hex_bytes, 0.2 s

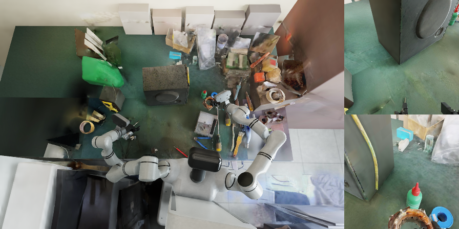R 267 1306 488, -30 79 54, 87 -1 50, 16. L -250 1250 304, 33 82 47, 83 -1 -55, 64. Camera 1403, -1 96 28, 100 1 0

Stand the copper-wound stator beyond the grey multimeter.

77480F8CD80B80F7FAFFF800800800800800800000
